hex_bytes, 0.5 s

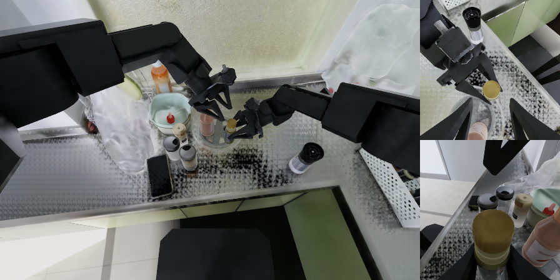R 60 503 312, -90 31 -31, -33 0 94, 32. L 40 417 326, 62 70 -34, -47 0 -88, 45. Base. Camera 639, 0 87 49, 100 0 0

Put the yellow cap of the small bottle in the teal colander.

7FA8007FD8007F5805FFF81D7C490483A8008298FC800800800
